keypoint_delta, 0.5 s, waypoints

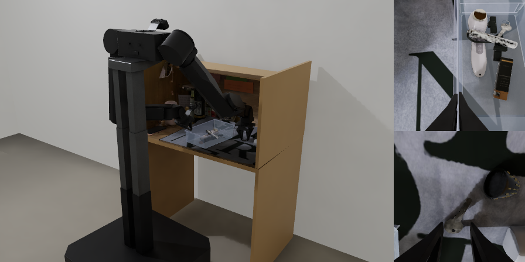R 275 780 2012, 3 100 4, 86 -1 -51, 35. L -36 722 2014, 43 79 45, 71 1 -70, 1. Base. Camera 795, 0 34 94, 100 0 0

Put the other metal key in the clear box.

R501503499496500501504500497 L500500500497500503503500497 B500500500
